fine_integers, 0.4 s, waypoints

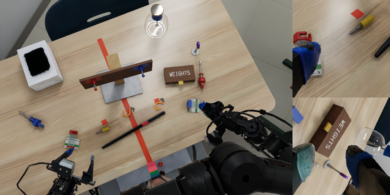R 179 -234 141, 68 40 -61, 49 38 79, 27. L 202 201 101, 66 -62 -42, -66 -75 5, 69. Camera 76 21 1105, 21 -9 -97, -39 -92 0
17929,-23366,14146,11365,21865,10171,2655,20193,20109,10055,22054,-7956,13746,6864

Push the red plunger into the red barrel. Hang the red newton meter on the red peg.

22225,-27227,9302,8603,24636,5476,2598,22269,22115,7904,25872,-8422,9381,6842
